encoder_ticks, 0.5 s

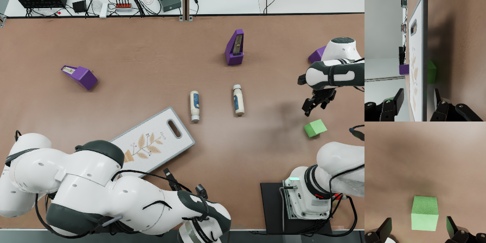R joints -32 -5 28 -152 -8 125 -22, 305 -585 103, -39 -14 -91, 41 -91 -3, 89. L joints -95 46 -17 -100 45 73 -76, 29 95 88, 81 50 -31, -27 -15 -95, 53. Camera -85 17 1041, 35 2 -94, 0 -100 -2
1679,1989,2369,322,1951,3467,1792,89,963,2576,1853,911,2561,2883,1184,53

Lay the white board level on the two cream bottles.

1663,1941,2355,295,1967,3449,1802,89,963,2576,1853,911,2560,2884,1179,53
